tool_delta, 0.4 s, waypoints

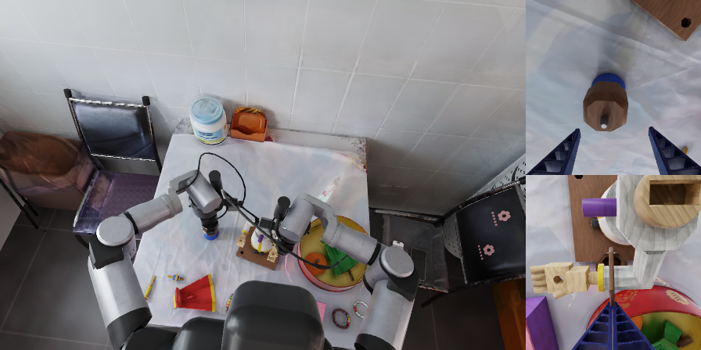R 103 1107 352, -12 99 5, 35 -1 94, 3. L -163 1132 434, 4 100 3, 24 2 -97, 65. Camera 1264, 2 87 49, 100 -2 0

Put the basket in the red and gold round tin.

R501436494500500499497 L545538451509518473490
